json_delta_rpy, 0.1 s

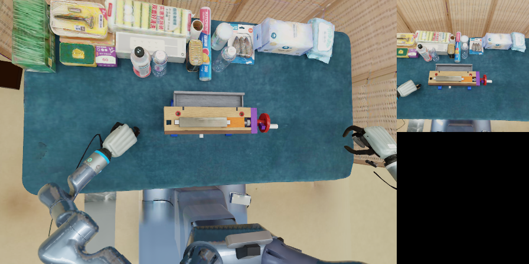R 345 -427 241, -7 57 -82, 99 10 -1, 30, tips -18 96 117, -36 120 140, -40 78 98, -55 78 85, -68 79 71. L 378 357 25, 23 12 -97, 49 -87 0, 96, tips -2 73 141, 11 154 148, 17 79 86, 33 80 75, 51 81 71. Camera 352 246 948, 4 -20 -98, -1 -98 20

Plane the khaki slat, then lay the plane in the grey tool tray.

{"right": {"grip": 0.34}, "left": {"position": {"x": -0.2, "y": -0.4, "z": -1.2}, "grip": 0.98}}
